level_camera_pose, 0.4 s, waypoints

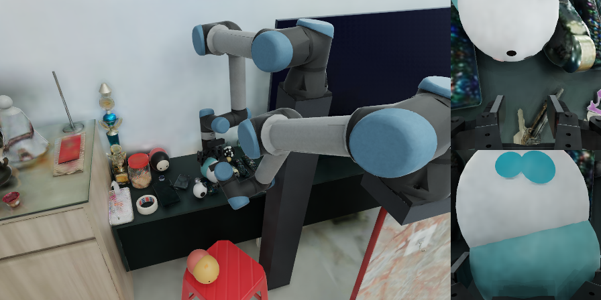R -77 1012 1249, 6 96 -28, -80 -13 -59, 85. L 5 1004 1104, 5 79 61, 90 -30 32, 38. Camera 1212, 0 59 81, 100 0 0
R481753562506596472420487441085 L501751526505579561590470532038

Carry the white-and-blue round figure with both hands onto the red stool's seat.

R483753560506595468420485441085
